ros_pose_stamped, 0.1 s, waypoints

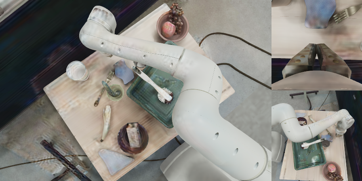R 808 -26 89, -1 0 -100, 3 100 0, 0. Camera 535 35 888, 8 -5 -100, -63 -78 -1
pose: {position: {x: 0.8079, y: -0.0260, z: 0.0894}, orientation: {x: -0.015, y: -1.000, z: 0.002, w: 0.005}}
gripper: {position: 0.0000}

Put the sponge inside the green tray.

pose: {position: {x: 0.8025, y: -0.0250, z: 0.0903}, orientation: {x: -0.015, y: -1.000, z: -0.003, w: 0.000}}
gripper: {position: 0.0400}
